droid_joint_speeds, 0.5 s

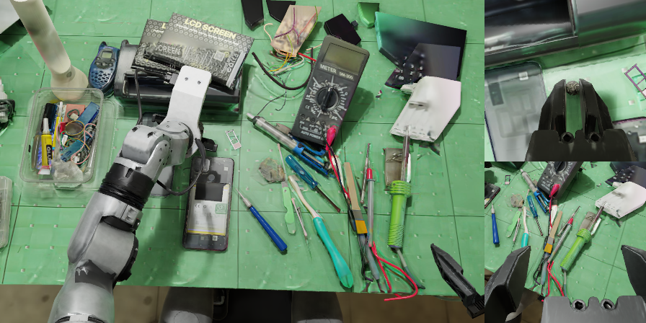R joints 19 -39 -63 -46 11 74 83, 180 -277 222, 76 31 -57, 39 -92 1, 84. L joints -53 19 -29 40 -50 58 18, 402 86 26, 52 -9 -85, -21 -98 -2, 12. Camera 96 -5 742, 32 1 -95, 2 -100 0

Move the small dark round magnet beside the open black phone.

[0.00, 0.00, 0.00, 0.00, 0.00, 0.00, 0.00, 0.00, -0.02, -0.01, -0.01, 0.02, 0.00, 0.00, 0.00, 1.00]
